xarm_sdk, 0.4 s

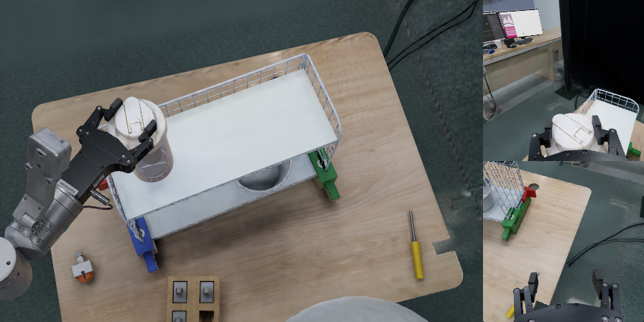R 256 -431 253, 75 29 -59, 38 -92 2, 71. L 450 146 451, 66 -73 -15, -74 -67 2, 52. Camera 110 77 1217, 30 -8 -95, -25 -97 0
right.set_servo_cartesian([256.2, -430.8, 253.2, 177.7, -54.0, 24.2])
right.set_gripper_position(850)
left.set_servo_cartesian([450.3, 146.4, 451.0, 173.4, -81.5, -41.2])
left.set_gripper_position(628)

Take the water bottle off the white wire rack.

left.set_servo_cartesian([450.8, 147.4, 497.0, 177.4, -82.0, -45.1])
left.set_gripper_position(146)
